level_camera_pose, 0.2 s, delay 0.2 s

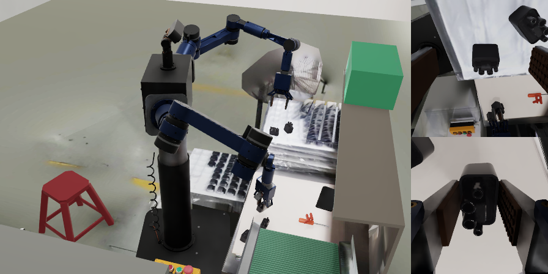R 261 1281 1316, 0 97 24, -61 -19 77, 30. L 389 1048 1813, -11 96 -27, 92 0 -40, 70. Base. Camera 1352, 0 56 83, 100 0 0
R565820579500597524439481577030 L597762703489596473592500460070 B500500500

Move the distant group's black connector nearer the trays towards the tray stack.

R574821606501597524442481579024 L597762703489596473592500460071
